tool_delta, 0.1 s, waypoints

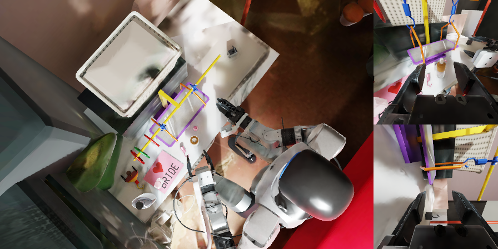R 119 1081 226, -78 11 62, -2 -99 15, 50. L 36 1043 36, -29 25 92, 95 -2 30, 52. Camera 1170, 0 99 14, 100 0 0

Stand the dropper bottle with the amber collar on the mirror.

R494501496503505511501 L474505511494500501499
